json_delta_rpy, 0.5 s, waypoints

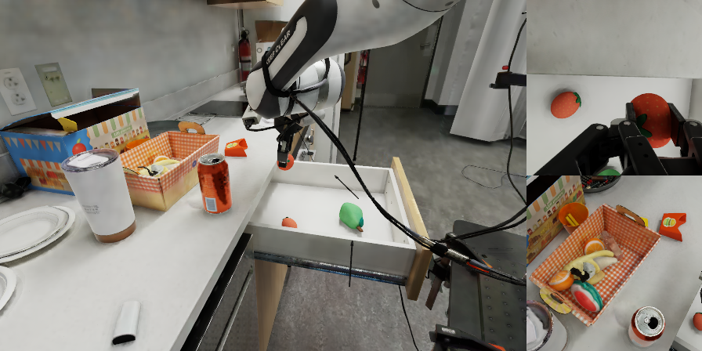R 637 -110 225, 23 -21 -95, 32 -91 28, 33. Camera 301 501 547, 49 -73 -47, -84 -54 -3

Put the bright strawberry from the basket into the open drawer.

{"arm": {"position": {"x": -29.2, "y": -18.9, "z": -108.6}, "rotation": {"roll": 9.5, "pitch": -0.6, "yaw": -1.4}, "grip": 0.00}}
